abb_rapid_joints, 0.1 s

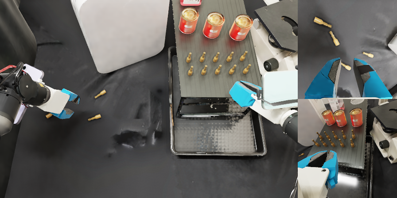R joints -30 67 -57 49 55 85, 373 -276 231, 76 25 -60, 13 -96 -24, 6. L joints 0 90 -72 -8 61 75, 363 213 87, 27 -14 -95, 84 -46 30, 26. Camera 47 -20 886, 40 -1 -92, 1 -100 2
T_ROB_R: MoveAbsJ [-29.9,67.0,-56.5,49.3,55.1,84.8], vmax, fine, tool0;
T_ROB_R: g_MoveTo 5.6;
T_ROB_L: MoveAbsJ [0.4,89.8,-71.7,-7.9,61.4,75.1], vmax, fine, tool0;
T_ROB_L: g_MoveTo 25.8;

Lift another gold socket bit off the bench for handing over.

T_ROB_R: MoveAbsJ [-29.4,67.5,-56.5,46.7,48.8,82.9], vmax, fine, tool0;
T_ROB_R: g_MoveTo 0.0;
T_ROB_L: MoveAbsJ [1.5,94.0,-74.0,-5.1,63.9,63.6], vmax, fine, tool0;
T_ROB_L: g_MoveTo 26.1;
